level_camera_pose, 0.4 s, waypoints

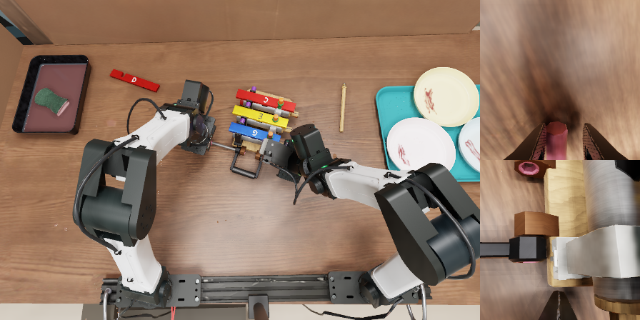R 85 778 277, -42 79 44, 34 -31 89, 0. L -118 778 332, 10 97 22, 30 -24 92, 25. Camera 795, -2 95 32, 100 3 0
R521695319458579544534469589000 L470695333510597522530476592025

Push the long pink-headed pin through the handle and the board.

R521695319458579544534468588000 L470694332509597522529476593017
